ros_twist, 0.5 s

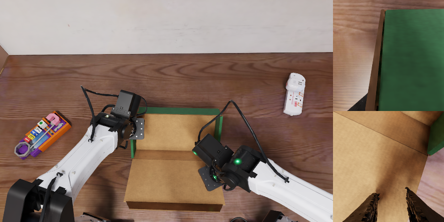R 168 -93 93, 17 8 -98, 42 -91 0, 31. L 324 164 106, 42 -2 -91, -4 -100 0, 9. Camera -13 41 818, 50 1 -87, 0 -100 -1

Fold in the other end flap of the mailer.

right_twist: {linear: {x: 0.000, y: 0.000, z: 0.001}, angular: {x: 0.00, y: 0.00, z: 0.00}}
right_gripper: {position: 0.032}
left_twist: {linear: {x: 0.025, y: -0.021, z: -0.042}, angular: {x: 0.00, y: 0.69, z: 0.03}}
left_gripper: {position: 0.000}
